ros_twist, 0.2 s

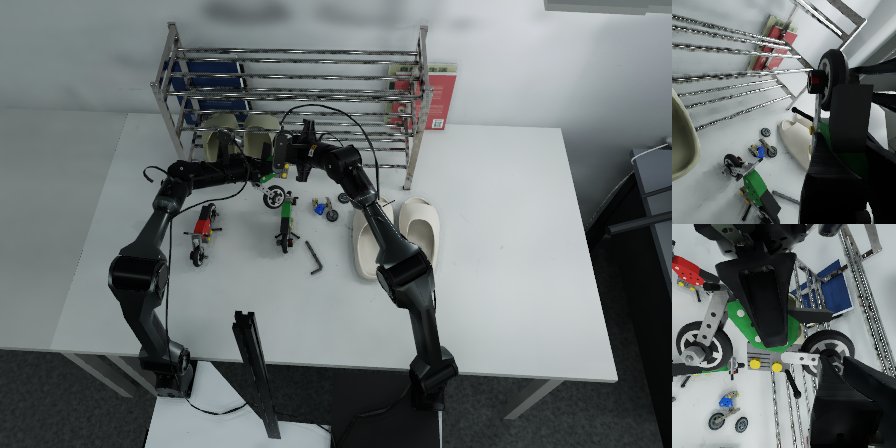R 464 48 330, 62 59 -52, 69 -11 71, 16. L 437 95 287, 47 -81 -35, -62 -58 52, 23. Camera -349 -123 1351, 51 4 -86, 6 -100 -1

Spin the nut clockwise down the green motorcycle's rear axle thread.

right_twist: {linear: {x: 0.001, y: 0.002, z: -0.002}, angular: {x: 1.12, y: 1.07, z: -0.90}}
right_gripper: {position: 0.013}
left_twist: {linear: {x: 0.000, y: 0.000, z: 0.000}, angular: {x: 0.00, y: 0.00, z: 0.00}}
left_gripper: {position: 0.000}
